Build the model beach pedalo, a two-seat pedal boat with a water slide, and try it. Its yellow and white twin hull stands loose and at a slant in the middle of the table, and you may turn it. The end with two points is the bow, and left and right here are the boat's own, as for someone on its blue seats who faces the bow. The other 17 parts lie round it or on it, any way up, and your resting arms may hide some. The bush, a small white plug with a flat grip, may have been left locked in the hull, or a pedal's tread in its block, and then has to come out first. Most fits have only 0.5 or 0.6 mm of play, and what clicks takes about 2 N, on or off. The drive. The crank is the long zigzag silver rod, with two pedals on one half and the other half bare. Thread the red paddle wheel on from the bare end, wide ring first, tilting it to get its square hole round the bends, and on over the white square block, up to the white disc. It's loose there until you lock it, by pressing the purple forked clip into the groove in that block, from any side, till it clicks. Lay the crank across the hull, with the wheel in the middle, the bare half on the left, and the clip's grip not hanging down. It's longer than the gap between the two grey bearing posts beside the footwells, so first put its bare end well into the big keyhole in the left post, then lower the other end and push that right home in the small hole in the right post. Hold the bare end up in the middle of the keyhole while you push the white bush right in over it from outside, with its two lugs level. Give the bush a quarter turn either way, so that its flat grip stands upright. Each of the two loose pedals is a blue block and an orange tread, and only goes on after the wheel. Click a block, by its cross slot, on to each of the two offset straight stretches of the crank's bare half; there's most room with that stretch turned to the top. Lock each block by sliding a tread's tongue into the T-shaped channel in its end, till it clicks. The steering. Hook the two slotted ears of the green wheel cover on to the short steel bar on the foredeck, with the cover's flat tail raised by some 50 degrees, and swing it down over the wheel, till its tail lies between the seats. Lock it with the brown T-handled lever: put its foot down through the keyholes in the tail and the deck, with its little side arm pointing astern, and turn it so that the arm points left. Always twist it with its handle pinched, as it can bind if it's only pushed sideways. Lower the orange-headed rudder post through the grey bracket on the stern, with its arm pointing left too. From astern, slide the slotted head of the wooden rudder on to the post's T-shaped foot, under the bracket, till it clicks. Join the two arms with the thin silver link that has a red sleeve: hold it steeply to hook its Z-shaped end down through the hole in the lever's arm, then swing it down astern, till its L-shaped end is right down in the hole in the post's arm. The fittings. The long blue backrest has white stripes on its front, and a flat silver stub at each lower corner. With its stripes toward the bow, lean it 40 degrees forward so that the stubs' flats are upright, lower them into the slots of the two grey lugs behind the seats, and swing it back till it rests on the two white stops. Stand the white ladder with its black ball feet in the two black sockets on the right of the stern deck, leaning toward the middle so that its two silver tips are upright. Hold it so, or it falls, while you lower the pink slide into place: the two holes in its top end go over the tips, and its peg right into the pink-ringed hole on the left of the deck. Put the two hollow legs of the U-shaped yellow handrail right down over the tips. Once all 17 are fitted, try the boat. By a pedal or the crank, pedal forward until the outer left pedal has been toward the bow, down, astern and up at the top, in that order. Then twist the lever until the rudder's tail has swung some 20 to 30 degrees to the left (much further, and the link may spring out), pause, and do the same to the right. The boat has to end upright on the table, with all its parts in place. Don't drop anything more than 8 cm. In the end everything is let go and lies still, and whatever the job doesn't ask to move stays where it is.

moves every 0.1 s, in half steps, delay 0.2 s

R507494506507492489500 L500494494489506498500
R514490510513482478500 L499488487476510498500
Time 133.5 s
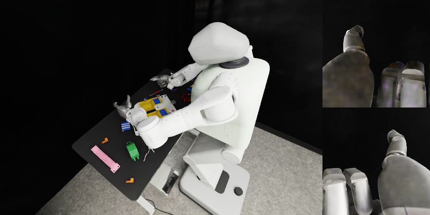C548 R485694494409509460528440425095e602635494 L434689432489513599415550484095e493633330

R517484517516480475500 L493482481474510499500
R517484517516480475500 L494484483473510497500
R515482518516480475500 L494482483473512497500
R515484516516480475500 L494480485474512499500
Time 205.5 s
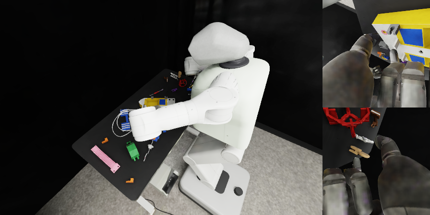C548 R568709538421561509455453424048e555634457 L505706409547587517467500594033e488611324

L483494479500492500500
L483494477500492500500
L481494477500494500500
L481492479500494500500
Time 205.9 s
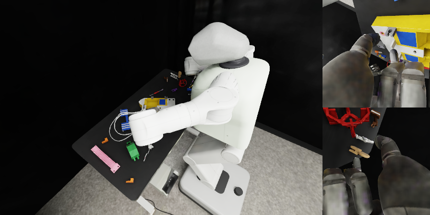C548 R568709538421561509455453424048e555634457 L501704404546587519461500592033e489609318

L481494479500494500500
L481494477500494500500
L483494477500492500500
L483494479500492500500
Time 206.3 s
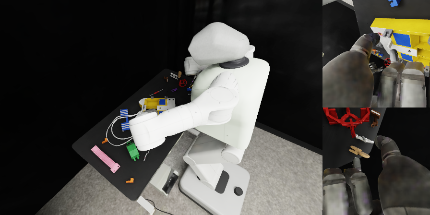C548 R568709538421561509455453424048e555634457 L497703400545587521458500591033e491608314

L481494479500494500500
L483494479500494500500
L483494479500494500500
L483494479500494500500
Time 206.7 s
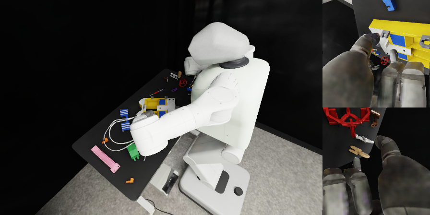C548 R568709538421561509455453424048e555634457 L493702395544587524453500588033e493607309

L481494477500494500500
L481494477500492500500
L481494479500492500500
L483494479500494500500
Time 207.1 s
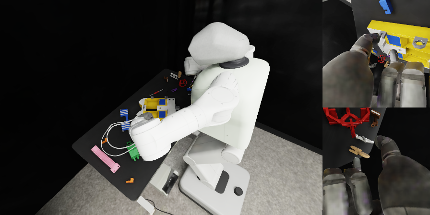C548 R568709538421561509455453424048e555634457 L489701391543587526449500586033e495606305

L491496486
L491498488498496501500
L489498487
L488496485500496500500
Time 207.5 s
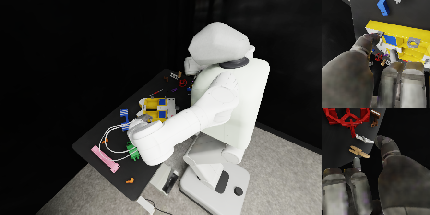C548 R568709538421561509455453424048e555634457 L487700388542587527446500584033e496606302

L488496485
L491496486500496500500
L491496488
L492498490500496500500
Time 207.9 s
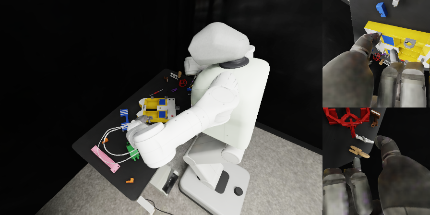C548 R568709538421561509455453424048e555634457 L485699385541587528444500583033e498605300

L492498490
L493498492500496500500
L493498492
L495498493
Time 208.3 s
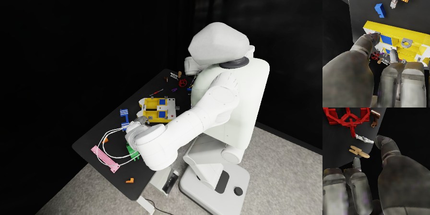C548 R568709538421561509455453424048e555634457 L483699383540587529442500581033e499605298

L495498493
L495498493500498500500
L496498495
L496500495
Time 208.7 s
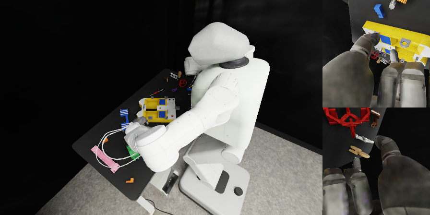C548 R568709538421561509455453424048e555634457 L482698382540587530441500581033e500605297

L496500495500498500500
L496498495
L496498495
L496498495500498500500
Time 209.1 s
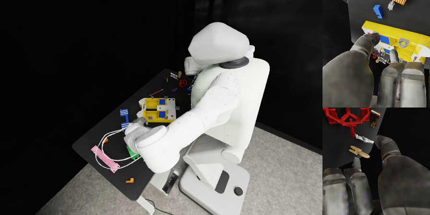C548 R568709538421561509455453424048e555634457 L481698381540587530440500580033e500605296

L495498493
L495498493
L496500495500498500500
hold
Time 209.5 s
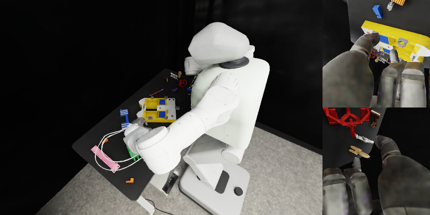C548 R568709538421561509455453424048e555634457 L480697379539587531439499580033e501605296

hold
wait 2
R495498510497500499500
R489496521
R488494526496500500500
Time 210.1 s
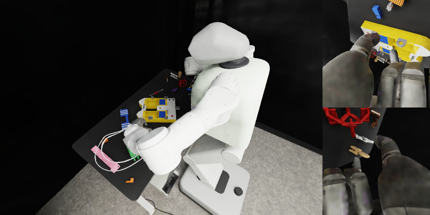C548 R568709538421561509455452424048e555633459 L480698379539587531439499579033e501605295

R490496525e506460543
R489494528496500500500e508454548
R486490531496500500500
R489494528
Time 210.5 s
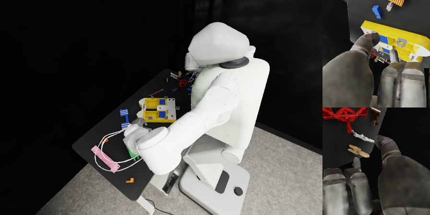C548 R565708544421562506455450426048e556628464 L480698379539587531439499579033e501605295

R490496525496500500500e510470533
R494494524495500498500e514462537
R498488529498500494500
R498490529498498494500
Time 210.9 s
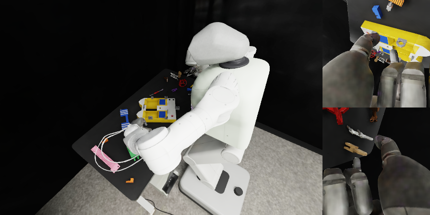C548 R563707549422563504455448427048e558623471 L480698379539587531439499579033e501605295

R498490529496498495500e516470532
R499492526495498493500e520462537
R499488530496500495500
R498490529496500495500
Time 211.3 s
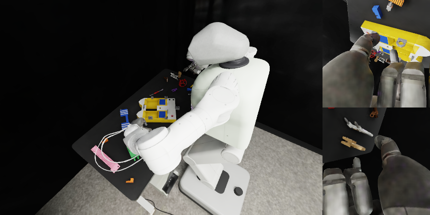C548 R562706554425566501454449428048e561618475 L480698379539587531439499579033e501605295

R498492524498498494500
R504494522497498493500e524470529
R511494524498498490500e528464534
R513488529501500491500
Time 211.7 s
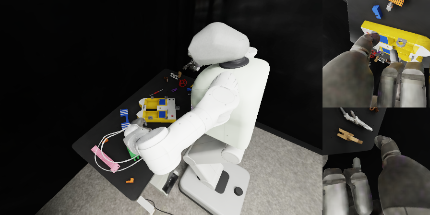C548 R562704559428570499452449429048e564615479 L480698379539587531439499579033e501605295

R514494525499498492500
R516494524498498490500
R516496524498498490500e526478524
R514496525498498490500e532474528
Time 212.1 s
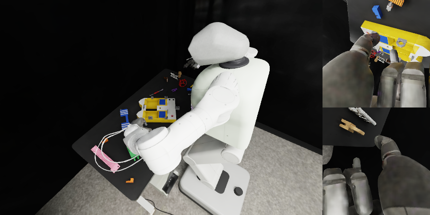C548 R565702565434575497449452428048e568610485 L480698379539587531439499579033e501605295

R512492521
R516500513502498493500
R521506511502496489500
R526506512502498489500e521490516
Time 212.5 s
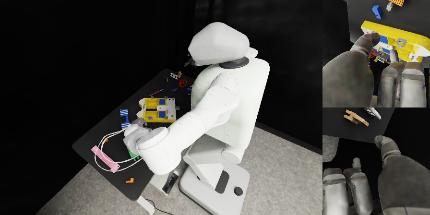C548 R568702569439579496448455427048e573608488 L480698379539587531439499579033e501605295

R526506512503498490500e526486518
R525502516503498490500
R525506514502496489500
R521506509503496490500
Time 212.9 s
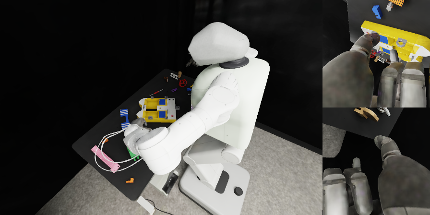C548 R573703572445584496446461425048e576607490 L480698379539587531439499579033e501605295

R522510500503494492500e516496509
R522514496505488492500e517496511
R523514498506488493500
R521518494505488492500
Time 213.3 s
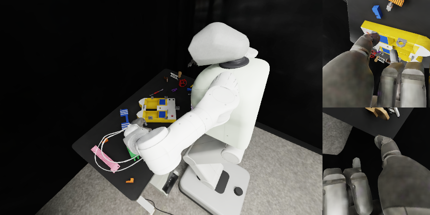C548 R577705573451587496448467421048e577609491 L480698379539587531439499579033e501605295

R519516495505490492500
R512514487507486495500e508498505
R507514480507480495500e511494507
R505514479506480498500
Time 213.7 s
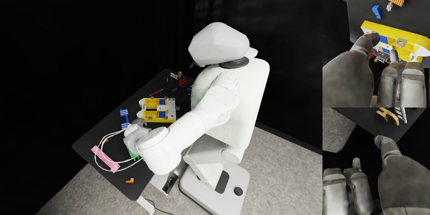C548 R581708571456590495453473416048e578610492 L480698379539587531439499579033e501605295

R504512481504484499500
R499510479504486499500
R493506477504484500500e508488505
R490506474503482501500e514484508
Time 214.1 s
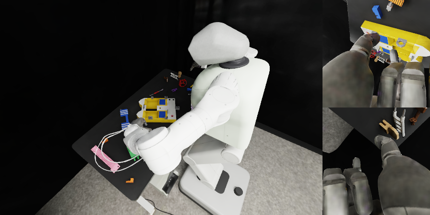C548 R582711567458591493464477410048e579610492 L480698379539587531439499579033e501605295

R491504478503484501500
R494504483503488501500
R492504484503490501500
R490504478503486501500e517482511
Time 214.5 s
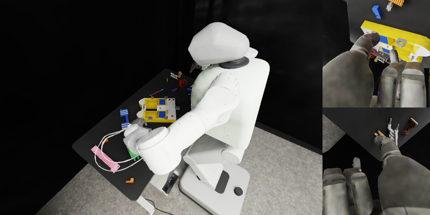C548 R580712562458590490477479405048e581608493 L480698379539587531439499579033e501605295

R486502475501484504500e525478514
R490498478502488506500
R488502475503486503500
R492502486501490502500
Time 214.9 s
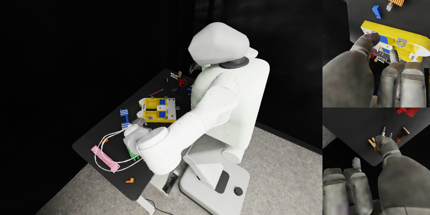C548 R577712557458590487487480403048e583606495 L480698379539587531439499579033e501605295

R493498488501494502500
R488500479501490502500e528480511
R485498478500488504500e535480514
R488498479500490506500
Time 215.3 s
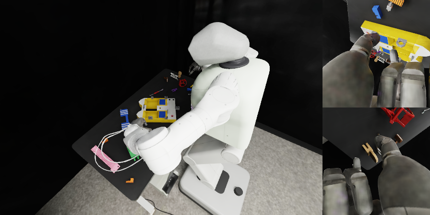C548 R575713553458589484496481402048e586604496 L480698379539587531439499579033e501605295

R488498479501490504500
R490500478501490504500
R492500486501492502500e529490508
R494498489501494502500
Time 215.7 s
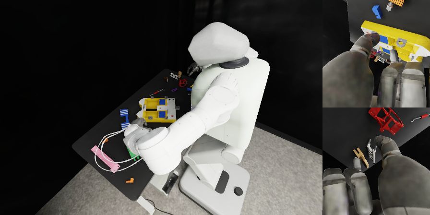C548 R572713548456588481504481402048e591601498 L480698379539587531439499579033e501605295

R493498488500496504500
R492500484499494503500
R492498486501494502500e531492508
R491498488501496502500e538490509
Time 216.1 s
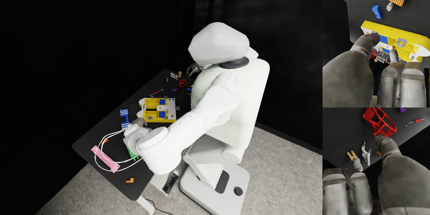C548 R571712545456587479508481402048e595600499 L480698379539587531439499579033e501605295

R497498493499498503500
R496498491
R496500491499496503500
R495500493e534498506
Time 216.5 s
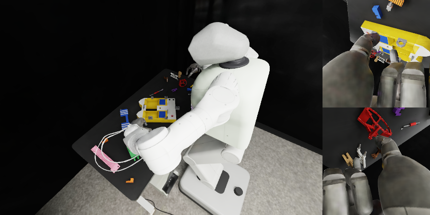C548 R570712543455587478511481402048e599599500 L480698379539587531439499579033e501605295

R497500493501496502500e541496508
R499498496
R498500494
R496500495500498500500
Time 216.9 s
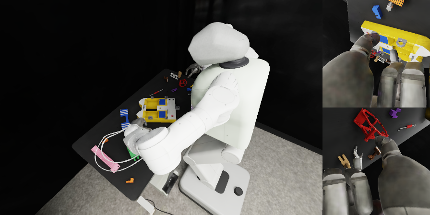C548 R569712541454586477515481403049e604598501 L480698379539587531439499579033e501605295

R496500495e536500504
R498500494501496502500e545500506
R501498497
R498498494
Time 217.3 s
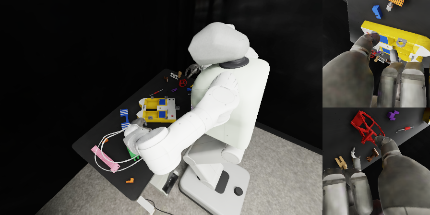C548 R568712540455586476517482403049e607598501 L480698379539587531439499579033e501605295

R496498495498498501500
R496500495e531504503
R498500494500496500500e537506503
R502500499
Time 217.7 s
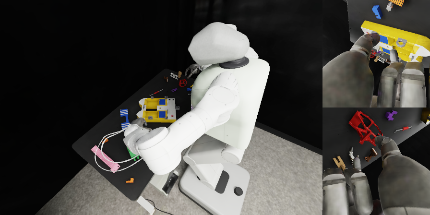C548 R567712538455585475519481404049e610598502 L480698379539587531439499579033e501605295

hold
hold
hold
hold
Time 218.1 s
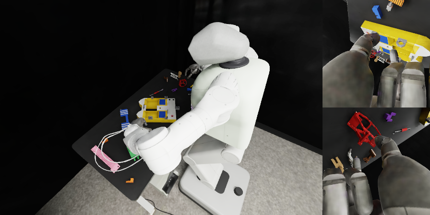C548 R567712538454585474519482404049e614599502 L480698379539587531439499579033e501605295

R497508497498502501489
R493514494498502501489
R494514496
R493512498e511514502
R495512498e515514501
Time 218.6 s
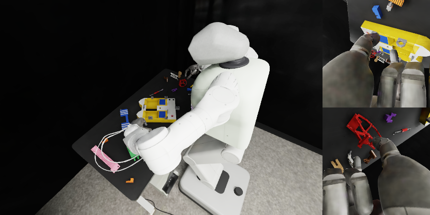C548 R566714537454585474519481404040e614600502 L480698379539587531439499579033e501605295

R499512496
R497510497
R495508498500502500500
R495508498
